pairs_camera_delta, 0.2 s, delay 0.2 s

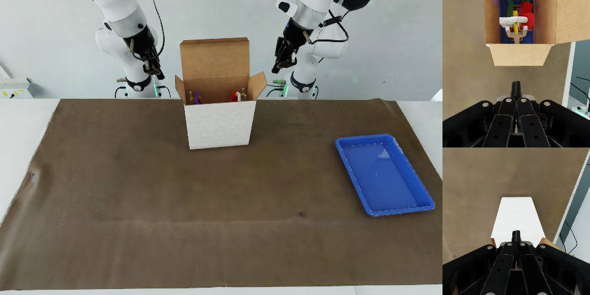R -191 -225 820, 24 53 81, -12 -82 57, 0. L 179 -254 852, -29 57 77, -12 -82 56, 0. Camera 876, 2 -58 -82

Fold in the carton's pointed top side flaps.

R: position x=+14 y=+21 z=+31 rotation rx=-0.4 ry=+0.2 rz=+0.0 grip=-1 | L: position x=-15 y=+24 z=+29 rotation rx=-0.4 ry=-0.3 rz=-0.1
